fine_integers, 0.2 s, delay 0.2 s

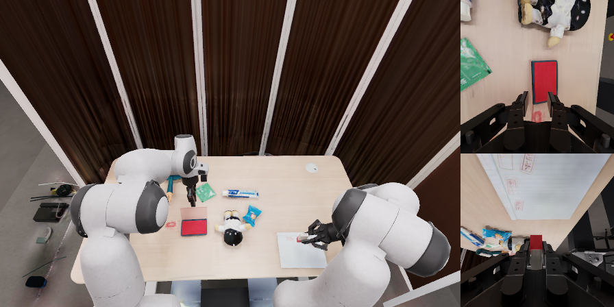R 317 -350 113, 3 81 -59, -100 2 -2, 18. L 493 145 136, -36 -7 -93, -93 0 36, 30. Camera -105 19 1128, 67 -4 -74, -2 -100 3
31718,-34966,11331,-16412,16506,8121,1755,49331,14513,13564,20073,-19755,-2993,3016

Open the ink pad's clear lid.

30908,-37053,7258,-16574,16279,8731,19,50015,15062,11807,20642,-19666,-3224,3010
